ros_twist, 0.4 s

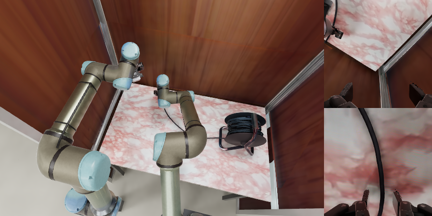R 788 53 33, 27 5 -96, -17 98 0, 40. L 676 226 368, 32 25 -91, -61 79 0, 87. Camera 40 -106 1181, 49 11 -87, 22 -98 0

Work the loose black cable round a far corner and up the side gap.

right_twist: {linear: {x: 0.006, y: 0.002, z: -0.028}, angular: {x: 0.00, y: 0.00, z: 0.00}}
right_gripper: {position: 0.000}
left_twist: {linear: {x: 0.000, y: 0.000, z: 0.000}, angular: {x: 0.00, y: 0.00, z: 0.00}}
left_gripper: {position: 0.087}
